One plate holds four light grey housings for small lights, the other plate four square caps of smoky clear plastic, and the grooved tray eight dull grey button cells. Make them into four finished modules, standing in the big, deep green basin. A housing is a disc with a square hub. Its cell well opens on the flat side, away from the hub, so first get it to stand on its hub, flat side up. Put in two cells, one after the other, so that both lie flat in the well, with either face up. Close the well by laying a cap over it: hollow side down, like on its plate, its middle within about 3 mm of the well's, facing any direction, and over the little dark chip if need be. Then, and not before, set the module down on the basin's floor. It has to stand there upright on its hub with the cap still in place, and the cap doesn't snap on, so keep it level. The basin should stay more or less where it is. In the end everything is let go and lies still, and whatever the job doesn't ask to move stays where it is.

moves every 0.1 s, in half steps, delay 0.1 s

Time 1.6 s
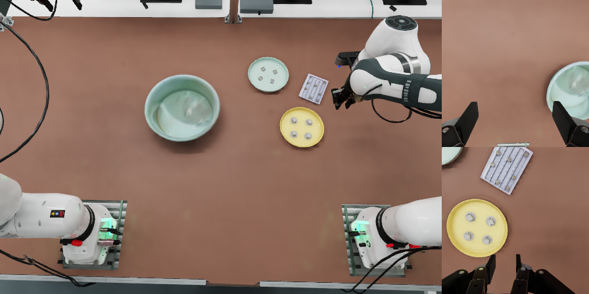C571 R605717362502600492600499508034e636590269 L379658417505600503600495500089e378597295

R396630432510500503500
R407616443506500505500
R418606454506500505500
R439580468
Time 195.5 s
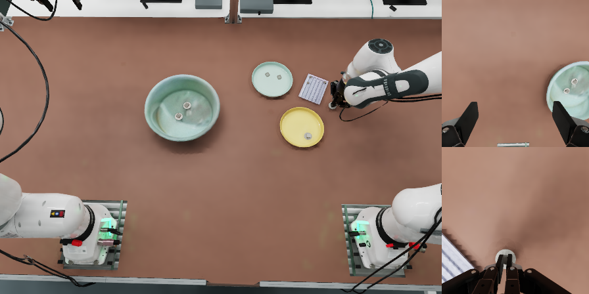C571 R619754387502600499541499409010e645604309 L379658417505600503600495500089e378597295

R498508498
R498506500
R498506500
R498504500
R498504500
R498504500
R498504500
R498504500
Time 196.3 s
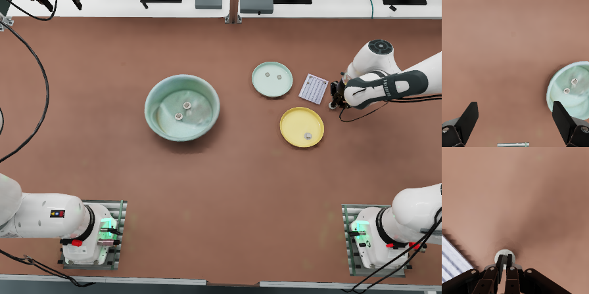C571 R619755387501600500541499409010e645605309 L379658417505600503600495500089e378597295

R498504500
R498504500
hold
hold
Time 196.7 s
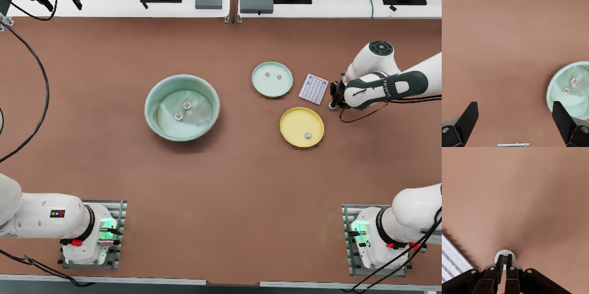C571 R619755387501600500543500410010e645605310 L379658417505600503600495500089e378597295

hold
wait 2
R498500500500502502518
R498500500500502502518
R498500500498502502518
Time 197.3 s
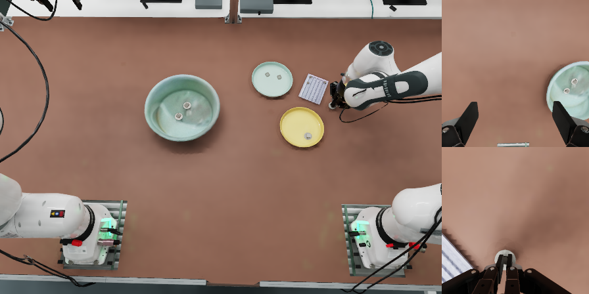C571 R619755387501600500543500410014e645605310 L379658417505600503600495500089e378597295

R498500498498502502510
hold
hold
hold
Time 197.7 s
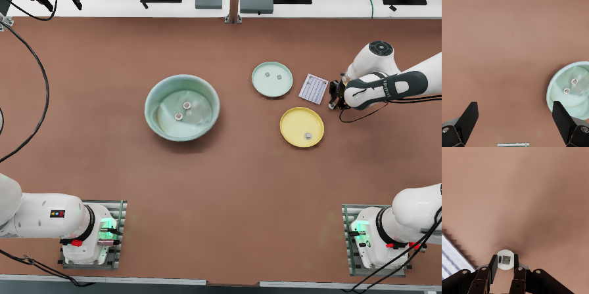C571 R619755387501600500543500410028e645605310 L379658417505600503600495500089e378597295

hold
hold
hold
hold
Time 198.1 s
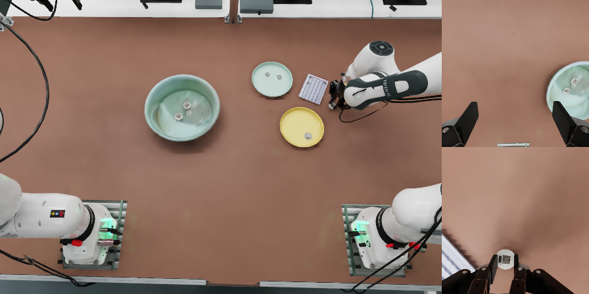C571 R619755387500600500542500409028e645605310 L379658417505600503600495500089e378597295

R500482502
R500464504
R494458542
R492452580
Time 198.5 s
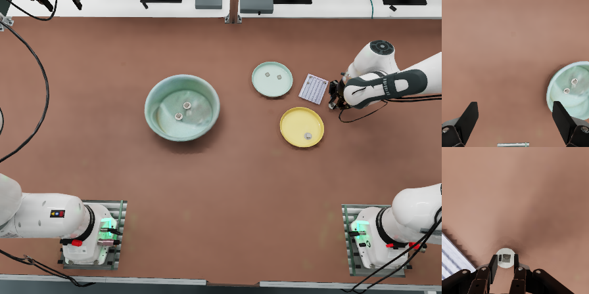C571 R618755387499600499542500409028e645605310 L379658417505600503600495500089e378597295

R489460615
R483476637
R477496632
R478512624
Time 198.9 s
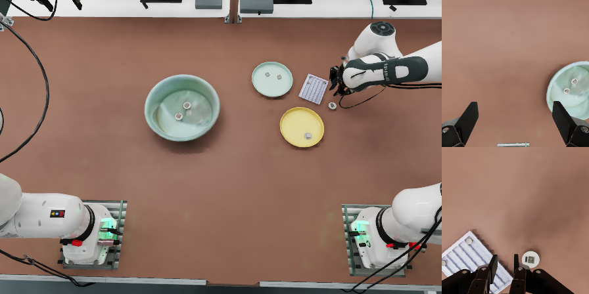C571 R617747401500600500542500409028e645607312 L379658417505600503600495500089e378597295

R484520601
R490518581
R497522554
R503526534
